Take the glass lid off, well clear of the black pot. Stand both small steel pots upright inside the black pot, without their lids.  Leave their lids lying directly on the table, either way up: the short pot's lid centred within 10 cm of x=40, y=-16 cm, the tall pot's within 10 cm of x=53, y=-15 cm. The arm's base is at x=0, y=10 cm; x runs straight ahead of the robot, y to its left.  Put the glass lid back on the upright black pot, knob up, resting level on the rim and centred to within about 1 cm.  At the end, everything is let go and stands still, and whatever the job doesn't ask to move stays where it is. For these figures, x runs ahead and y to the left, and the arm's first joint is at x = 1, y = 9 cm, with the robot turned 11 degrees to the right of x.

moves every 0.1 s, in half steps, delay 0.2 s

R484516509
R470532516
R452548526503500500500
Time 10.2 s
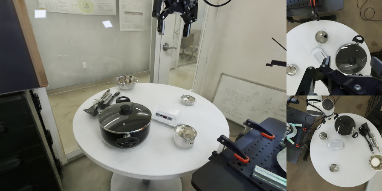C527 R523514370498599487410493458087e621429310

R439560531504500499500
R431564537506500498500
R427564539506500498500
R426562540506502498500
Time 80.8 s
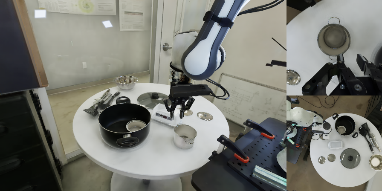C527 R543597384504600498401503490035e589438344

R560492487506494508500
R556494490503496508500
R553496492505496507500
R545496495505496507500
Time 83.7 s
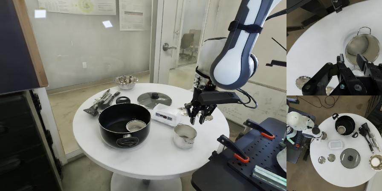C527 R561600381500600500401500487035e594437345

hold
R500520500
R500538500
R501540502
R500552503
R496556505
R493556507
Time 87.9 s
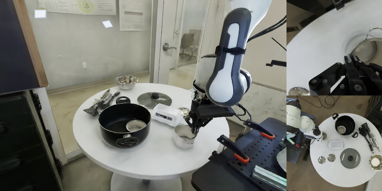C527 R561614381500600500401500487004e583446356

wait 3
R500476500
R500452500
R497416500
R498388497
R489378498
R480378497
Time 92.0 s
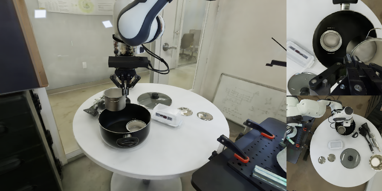C527 R482574391497600500401497487004e574447346

R487536506500500493496
R489532508500500493496
R490528507501500494496
R490524507501500494496
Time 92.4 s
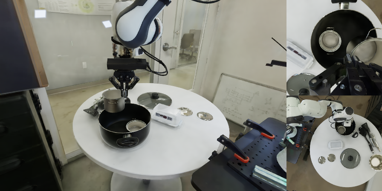C527 R481576391497600499401497487004e573449346

R492524506503500493496
R492522506503500493496
R493522505501502494496
R496516505
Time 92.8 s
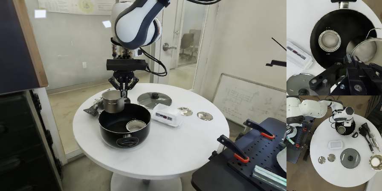C527 R480577391498600500401498487004e572450347

R499508506
R501500504
R502496503
R504494502
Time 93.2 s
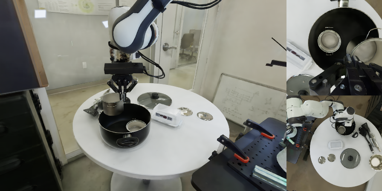C527 R479580392500600500401500488004e570452348

R506496501
R506498501
R504498499
R503498498
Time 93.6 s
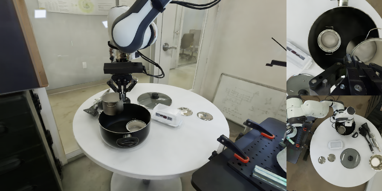C527 R479580392500600500401500488004e570452348

R503498498
R503498498
R503498498
R505520497
R504544495
R502572496
R497594500
R492606503
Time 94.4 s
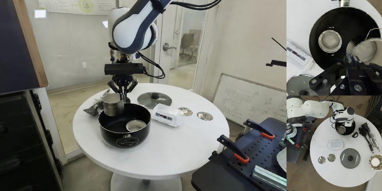C527 R481582392501600499401501488004e569453349

R489610505
R487604506
R483592507
R480568509
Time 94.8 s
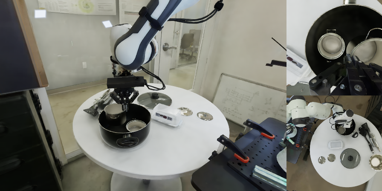C527 R482596391502600499401502488004e565458351

R478556511
R476548512
R478544511
R480536509
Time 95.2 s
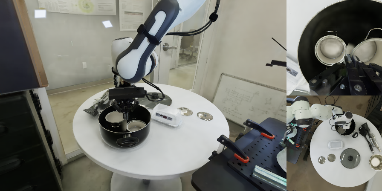C527 R482605391502600499401502487004e561463353

R480534509
R480532509
R481532508
R481532508
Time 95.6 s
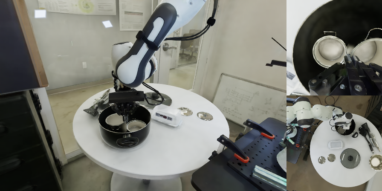C527 R482608391502600499401502487004e560466353

R481532508
R481532508
R481528508
R481522508
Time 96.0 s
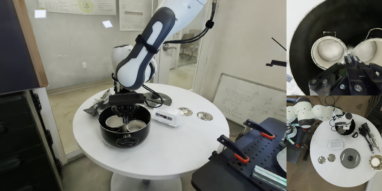C527 R482610391502600499401502487004e559467354

R481518508
R481514508
R483514507
R487514506
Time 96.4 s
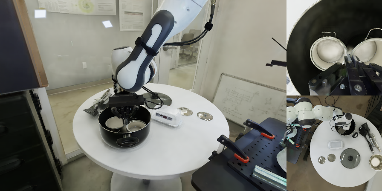C527 R481612391502600499401501487004e558469354

R491510504
R495506503
hold
hold
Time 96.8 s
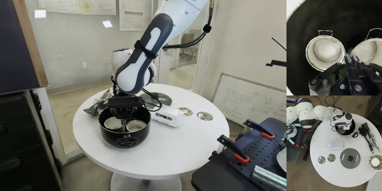C527 R480613392500600500401500488004e558470354

hold
hold
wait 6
R503500498499500498540
R503500498499500498540
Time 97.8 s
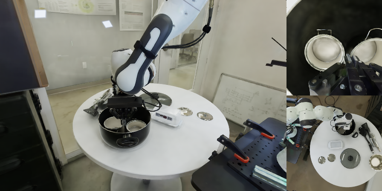C527 R479614392500600500401500488004e557470354

R503500498499500498540
R502498499500500500540
R502472499500498500540
R502446499500498500537
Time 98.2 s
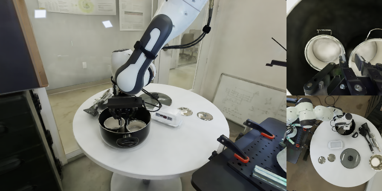C527 R479614392500600500401500488030e558470354

R505412504500496500528
R509382506499494498518
R524376517498492497509
R537382528498490497500
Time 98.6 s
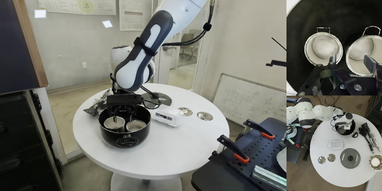C527 R477607393499600501401499488073e560467354

R551406545498488497500
R561428555496488498500
R564452563496486498500
R563468568496486498500
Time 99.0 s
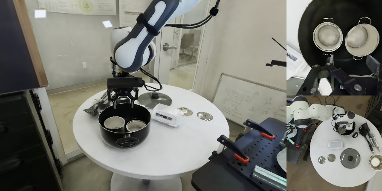C527 R479594400499600502401499485073e564460353

R560480568496486498500
R556488568496486498500
R552494571496486498500
R549498573496486498500
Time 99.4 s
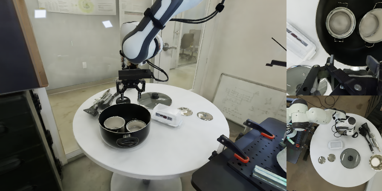C527 R487591412499600502402500481073e569458357

R545502578496486498500
R541508582496486498500
R537514584494486499500
R536516585496486501500
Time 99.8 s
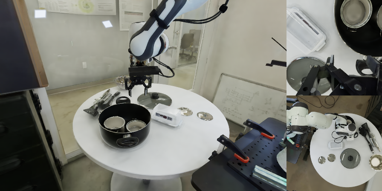C527 R496591425500600502403501476073e572459362

R534518586496486501500
R533518585496488501500
R531516586496488501500
R531516586496488501500
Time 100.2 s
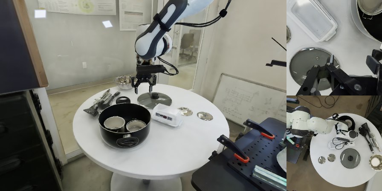C527 R503593438500600502404501472073e574463368

R531516586496486501500
R532516587496486501500
R531518589496486501500
R531518589496486501500
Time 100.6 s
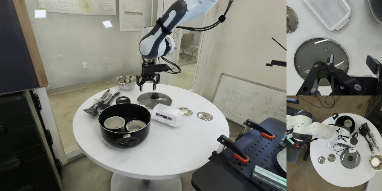C527 R509595449500600502405501468073e576467373

R531520589496488501500
R531520589496488501500
R519516565496490501500
R516516560496490501500
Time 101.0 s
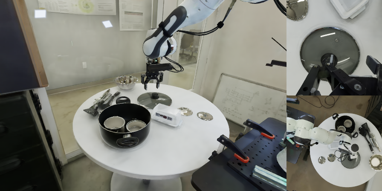C527 R516598463501600501407501464073e578474379

R511514554497490502500
R510514549497490502500
R512514545497490502500
R510514539497492502500
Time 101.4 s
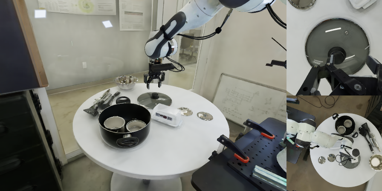C527 R519600470501600501408501462073e579479383

R509512533497492502500
R505510528496492501500
R502506520496494501500
R501506519497494502500
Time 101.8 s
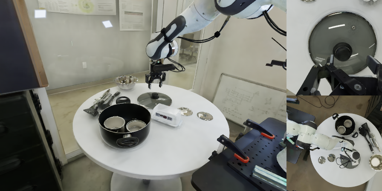C527 R522602476501600502409501460073e580484385

R503508518497494502500
R504512517497494502500
R503510515497494502500
R503508510496494501500
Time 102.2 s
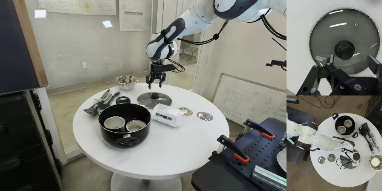C527 R522604478501600502409501459073e580487386

R500502507496496501500
R499500506497496502500
R499498506
R500498503
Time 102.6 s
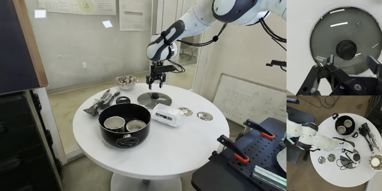C527 R522605479501600501409502459073e580488387

hold
hold
R496500498
R496500498
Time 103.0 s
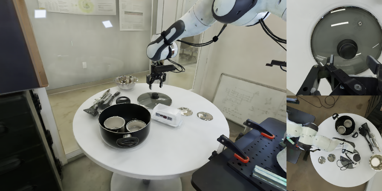C527 R523605480501600501410501457073e580489387

R496500498
hold
hold
hold
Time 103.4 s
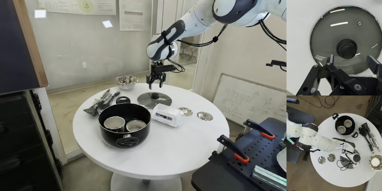C527 R522605480500600500410500457073e580489388

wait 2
R500518500
R500536503
R500536503
R499542506
